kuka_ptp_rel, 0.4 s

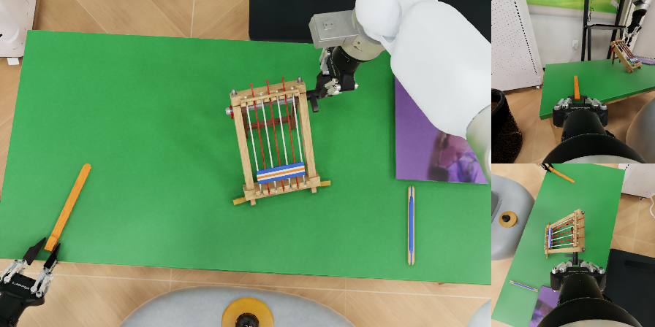R joints 29 74 -98 50 45 -3 -64, 604 -100 397, -9 21 -97, 96 29 -3, 16. L joints 118 -32 -23 -95 -45 -31 1, 300 382 268, 87 -24 -43, -27 -96 0, 30. Camera 172 -2 1461, 26 2 -97, 9 -100 0

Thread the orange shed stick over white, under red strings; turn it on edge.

R: PTP_REL {A1 0.02, A2 -0.08, A3 -0.01, A4 0.12, A5 0.02, A6 -0.05, A7 0.06}
R: GRIP(0.0)
L: PTP_REL {A1 0.14, A2 -0.19, A3 -0.43, A4 -0.01, A5 0.21, A6 0.30, A7 0.30}
L: GRIP(29.7)
